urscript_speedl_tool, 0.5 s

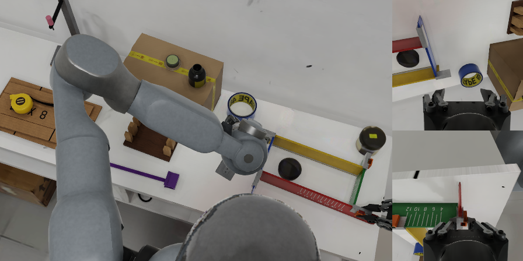R 446 1243 369, -65 71 28, -40 0 -92, 21. L 136 1114 560, 15 81 56, -86 -17 48, 75. Camera 1300, 0 90 44, 100 0 0

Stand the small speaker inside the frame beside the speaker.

speedl(in_tool([0.000, 0.000, 0.000, 0.00, 0.00, 0.00]), a=5) # right
rq_move(255) # right
speedl(in_tool([0.001, 0.115, -0.001, 0.05, -0.13, 0.10]), a=5) # left
rq_move(68) # left
